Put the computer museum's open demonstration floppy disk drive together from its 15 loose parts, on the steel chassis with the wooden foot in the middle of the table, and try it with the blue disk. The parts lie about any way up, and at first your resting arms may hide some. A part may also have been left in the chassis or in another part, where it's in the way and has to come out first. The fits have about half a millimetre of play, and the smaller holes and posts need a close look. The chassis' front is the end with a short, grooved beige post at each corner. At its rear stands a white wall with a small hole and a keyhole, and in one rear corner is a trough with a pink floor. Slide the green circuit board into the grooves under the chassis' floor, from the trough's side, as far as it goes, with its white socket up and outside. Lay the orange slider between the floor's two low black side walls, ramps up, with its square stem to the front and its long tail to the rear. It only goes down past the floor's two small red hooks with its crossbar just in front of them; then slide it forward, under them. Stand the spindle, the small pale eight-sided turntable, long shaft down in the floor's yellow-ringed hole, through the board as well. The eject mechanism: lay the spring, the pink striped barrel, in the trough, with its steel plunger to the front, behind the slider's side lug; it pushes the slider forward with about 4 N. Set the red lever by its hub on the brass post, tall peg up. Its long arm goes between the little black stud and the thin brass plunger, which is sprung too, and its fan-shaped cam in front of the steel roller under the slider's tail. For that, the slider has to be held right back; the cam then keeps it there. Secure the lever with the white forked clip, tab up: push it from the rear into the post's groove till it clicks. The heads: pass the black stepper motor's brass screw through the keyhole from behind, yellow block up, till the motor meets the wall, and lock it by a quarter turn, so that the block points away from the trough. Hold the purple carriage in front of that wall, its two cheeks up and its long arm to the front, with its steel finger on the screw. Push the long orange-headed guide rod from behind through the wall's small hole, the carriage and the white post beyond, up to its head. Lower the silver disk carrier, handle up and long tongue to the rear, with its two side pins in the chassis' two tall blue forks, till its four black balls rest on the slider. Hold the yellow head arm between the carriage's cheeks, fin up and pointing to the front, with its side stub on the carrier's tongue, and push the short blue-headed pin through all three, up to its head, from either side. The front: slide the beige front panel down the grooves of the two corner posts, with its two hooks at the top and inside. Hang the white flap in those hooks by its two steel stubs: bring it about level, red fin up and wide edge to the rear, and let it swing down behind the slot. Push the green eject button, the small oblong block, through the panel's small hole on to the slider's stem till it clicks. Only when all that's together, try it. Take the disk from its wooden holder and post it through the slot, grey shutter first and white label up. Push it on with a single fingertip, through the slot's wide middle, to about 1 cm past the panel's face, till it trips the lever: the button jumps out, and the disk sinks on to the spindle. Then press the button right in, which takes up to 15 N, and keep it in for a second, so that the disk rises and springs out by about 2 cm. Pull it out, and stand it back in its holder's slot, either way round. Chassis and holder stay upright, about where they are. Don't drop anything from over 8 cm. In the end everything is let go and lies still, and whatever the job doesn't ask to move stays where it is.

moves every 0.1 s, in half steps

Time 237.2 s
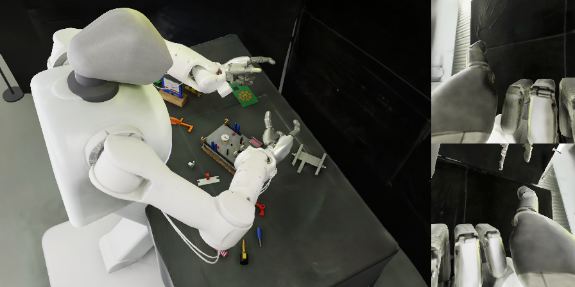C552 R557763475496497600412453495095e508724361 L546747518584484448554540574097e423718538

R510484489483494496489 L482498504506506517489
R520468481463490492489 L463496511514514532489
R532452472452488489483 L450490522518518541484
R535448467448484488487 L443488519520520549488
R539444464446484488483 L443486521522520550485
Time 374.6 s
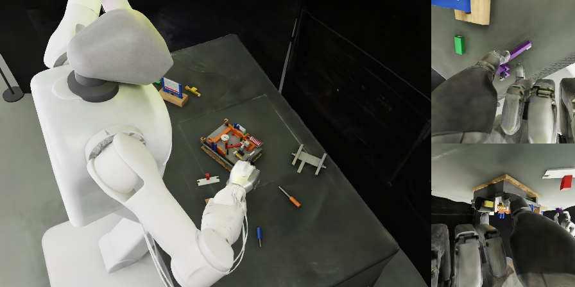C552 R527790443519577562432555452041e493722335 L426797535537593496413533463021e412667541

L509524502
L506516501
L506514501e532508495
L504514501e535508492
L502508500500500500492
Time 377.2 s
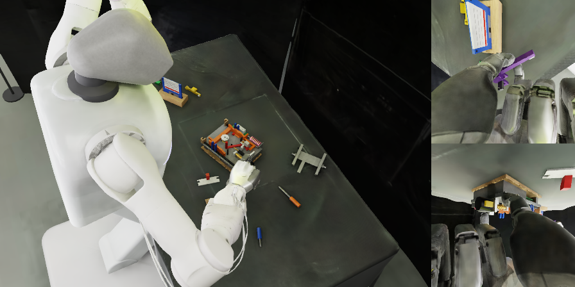C552 R527790443519577562432555452041e493722335 L441778530546588484412543481005e419648527

L589454461494544475497
L589456457494542473497
L590458452494542475497
L586462447494542473497
L582468440493540469497
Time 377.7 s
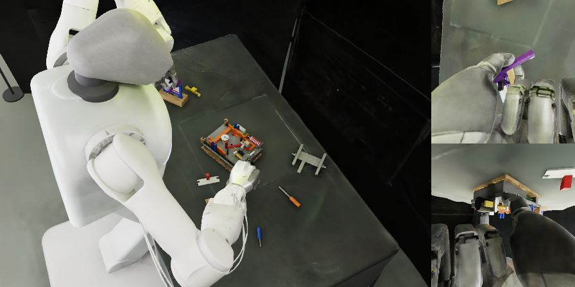C552 R527790443519577562432555452041e493722335 L465767516555572458425564512005e419643522

L582470436493538469497
L582470436491538469497
L581470434492540467497
L578472430494540464497
L573472427493542463497
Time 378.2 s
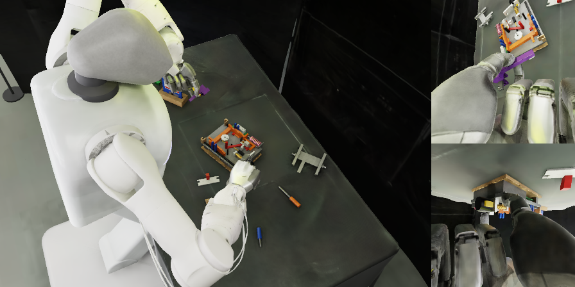C552 R527790443519577562432555452041e493722335 L488758497554550432458586530005e422645523

L571470426495542460497
L566472429496542458497
L558472433498542457497e526530514
L549474439503542458497e523528511
L542474443505542458497
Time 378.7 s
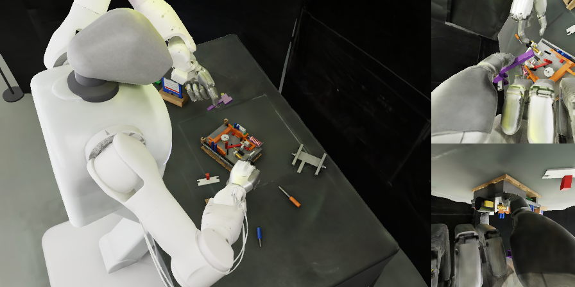C552 R527790443519577562432555452041e493722335 L503751481540532414505593536005e429651525

L533476449507542459497
L526478455511542458497
L520478462517542459497
L514480470520540461497
R500478500 L509482477524540462497
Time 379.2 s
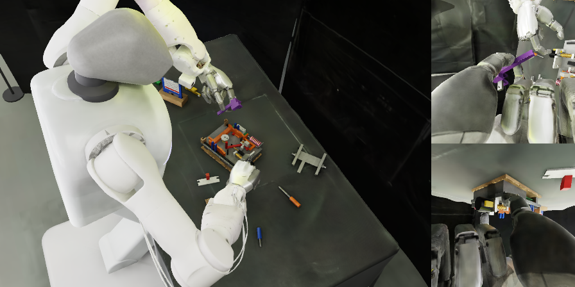C552 R526789443519577562432555452041e493721335 L510744469513534407559573535005e436653520

R500454500502502501500 L504486483529538465497
R505456505508506517500 L504488489533536466497
R505468513511510530500 L503488495535536465497e496490493
R503474520514514542500 L503490503537534467497e491490496
R503476522516516550500 L504492509540532468497
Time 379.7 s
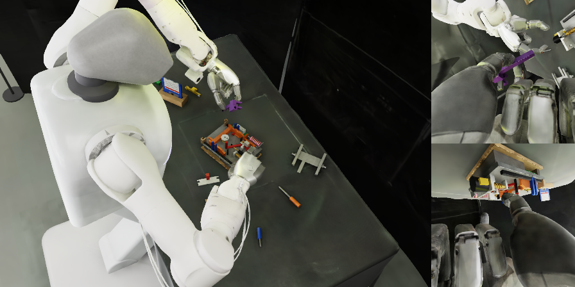C552 R527780446504573568415538464041e493719333 L511741467498562422589537528005e437649515

R502478524518516551500 L505494513542532470497
R502478524520516553500 L506498517545528471498e493480479
R501478522519516553496 L509500521545526471498e492484485
R501478522518516551500 L514500524545526471498
R502478524518516551500 L517504527547526471498
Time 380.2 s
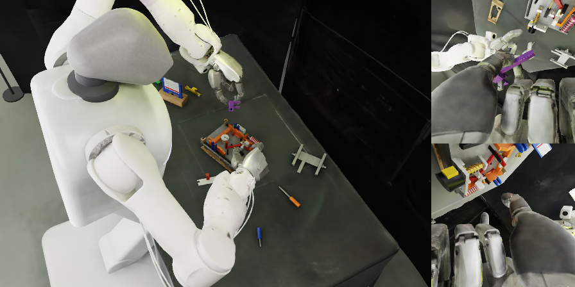C552 R528774452483556581402495483040e494720335 L514741473503589455600501510005e437643507

R502478524519516553500 L517506529549524470498e503484469
R502478524519516553500 L521508528549522470498e504490474
R502478524519516553500 L523508528547522471498
R502480524519516553500 L522516526549522470498
R502480524520516551500 L524520525549520470498
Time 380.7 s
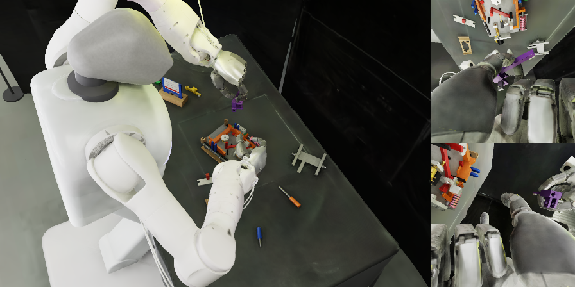C552 R529768458475531592413452492040e494724337 L519743480524597493596475485005e440640495

R503480524518516551500 L523526521546520469498e532512453
R503480524519516553500 L524532517548522468498e537524465
R501478522519516553500 L524544513544522469498
R501480522518516551500 L524552513542522470498
R503484520513514540500 L512556507525512482498e536548531
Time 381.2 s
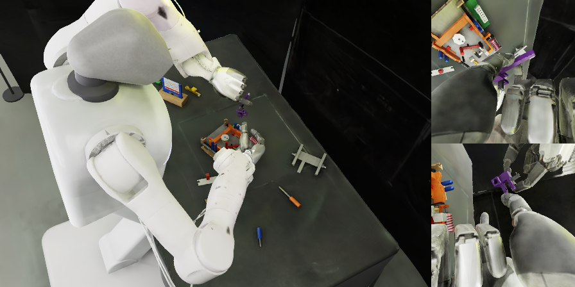C552 R529762465482502598446416492040e493729340 L526753485554580525579462452005e451647487

R501488514512510532500e504506509 L502560501507502496498e517550582
R502492508506506517500e505498505 L500534500
R502498501 L499506504
Le505498485
Le506496480
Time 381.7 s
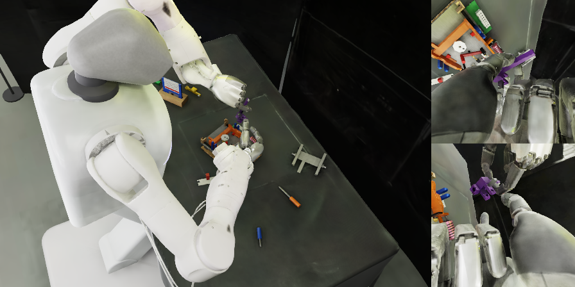C552 R529761466487495599458410490040e494730342 L526760486556578527578462450005e452654500

Le506498480
R498498511502500500495 Le498504511
R497498521502500500495 Le498504511
R496498526
R496498528502500501500
R496498528
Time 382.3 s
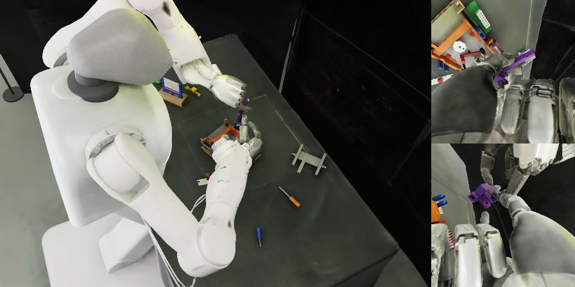C552 R529761472487494599458410489035e495732346 L526760486556578527578462450005e452654501

R496498526502500501500
R497500513500500502493
R499500502500500500493
R500500500500500500492
R500500500500500500494
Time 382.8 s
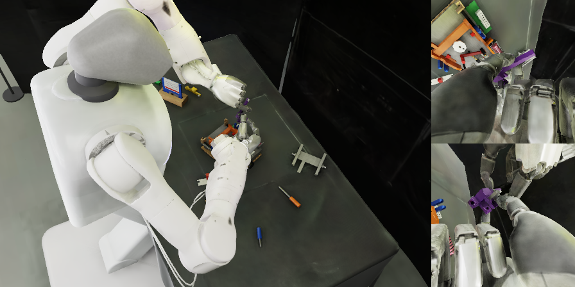C552 R528760475487493599459410488023e496734348 L526760485556578527578462450005e452654501

R500500500500500500477
R500498500500500500480
R500498500500498500483
R500500500500498500483
R500500502500500500483
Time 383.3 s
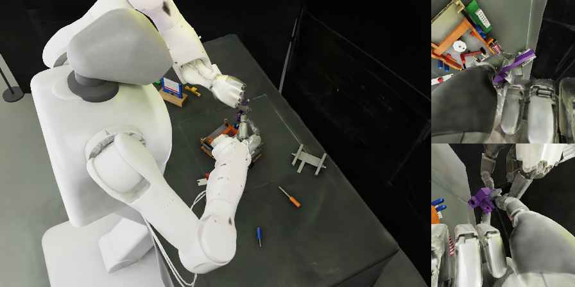C552 R528761475486493599459410488020e496734348 L526760485556578527578462450005e452654501

hold
hold
hold
L500500500500500500515
L500500500500500500515
L500500500500500500508
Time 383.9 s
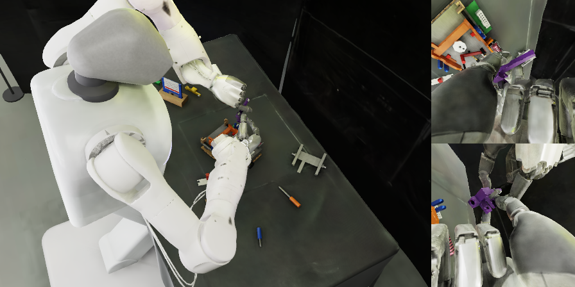C552 R528760475486493599459410488020e496734348 L526760486556578527578462450014e451654502

hold
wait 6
L488484494
L476466487
L475454489494496499500e454476548
L475452491488494501500e444482567
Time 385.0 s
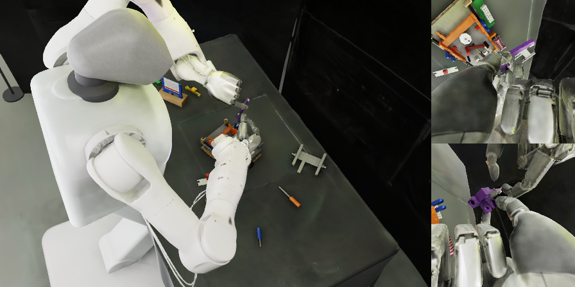C552 R528760475486493599459410488020e496734348 L521753483555580526579461453015e445650507

L479458497472486504500
L481468498456478506500
L484486500450476507500
L486502501450476507500
L485508499448476508500
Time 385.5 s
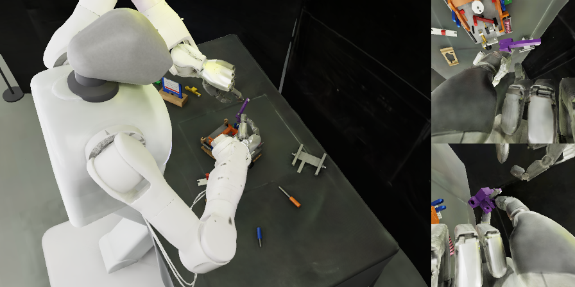C552 R528760475487493599459410488020e496734348 L517749483547589500588454489015e435653522

L485508497448476508500
L485508499448474508500
L485508499449474510500
L485508499449476510500
L485508499448476508500
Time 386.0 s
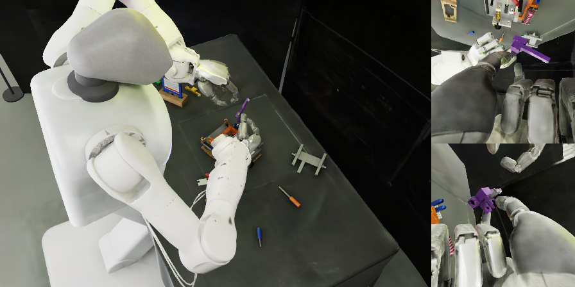C552 R528760475487493599459410488020e496734348 L513751482543584467589467531015e427666535

L485508499450474507500
L485508499450474507500
L485512499448476508500e456578539
L485514499448476508500e452582534
L482546502455478508500
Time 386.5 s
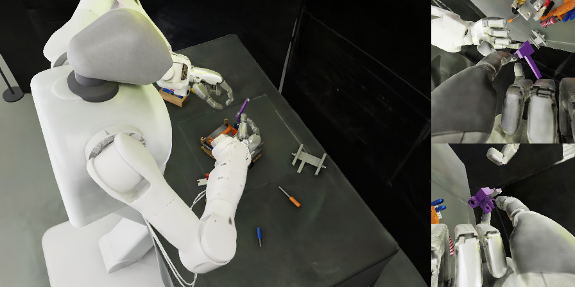C552 R528760475487493599459410488020e496734348 L509755482548565441579496561015e417685544

L482574500461480507500
L485570497472486504500
L489558498484492504500e492564500
L494530499494498501500e490538500
L496510501
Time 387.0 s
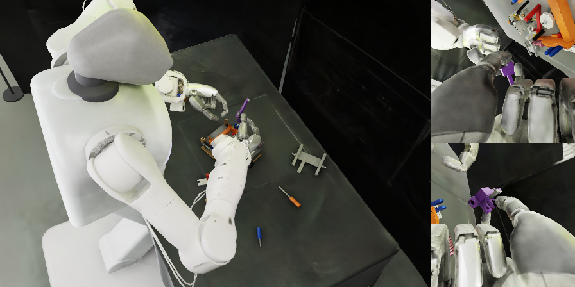C552 R528760475487493599459410488020e496734348 L506768482552556435573510567015e416700545

hold
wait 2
R499506494499490486490
R500512490497482470490
R501516485495476460490
R500518484493470454490 Le486514501
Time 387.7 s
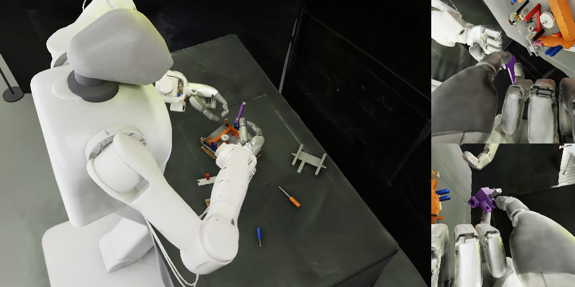C552 R528763473471502596440422483020e497731347 L506768482552555435574509567015e416700545

R502518483495470452490 Le482518502
R502518483495470452490 L499502502
R500520484493470454490
R500520484493470454490
R500518484493470452490
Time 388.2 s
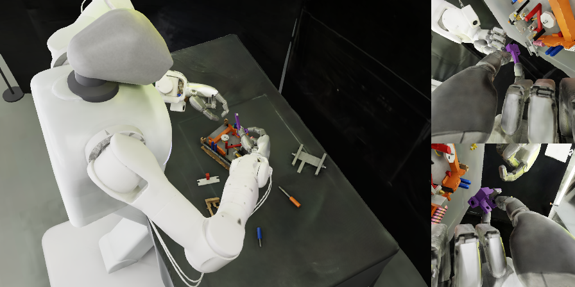C552 R528769468450526583418454465020e500727347 L506768482552555435574510567015e414702546

R500518484493470452490 Le482520502
R500518484495470454490 Le480522501
R500518484495470454490 L498504500
R501518485493470454490
R501518485493470454490
